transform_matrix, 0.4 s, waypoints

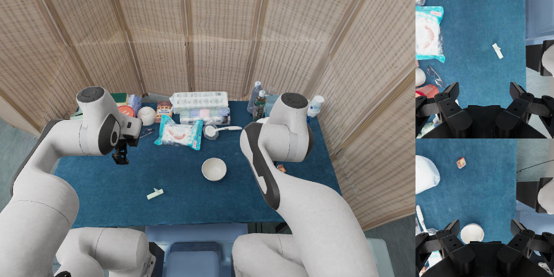R 329 -251 315, -1 3 -100, -100 2 1, 85. L 336 254 318, 3 -3 -100, -100 5 -3, 84. Camera -89 -47 1122, 52 1 -85, 3 -100 1
right matrix: -0.024 -1.000 -0.006 0.329 -0.999 0.024 0.029 -0.251 -0.029 0.007 -1.000 0.315; gripper: 0.085
left matrix: -0.051 -0.998 0.028 0.336 -0.998 0.050 -0.032 0.254 0.031 -0.029 -0.999 0.318; gripper: 0.084

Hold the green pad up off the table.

left matrix: -0.136 -0.991 0.017 0.326 -0.967 0.129 -0.222 0.261 0.217 -0.047 -0.975 0.265; gripper: 0.076
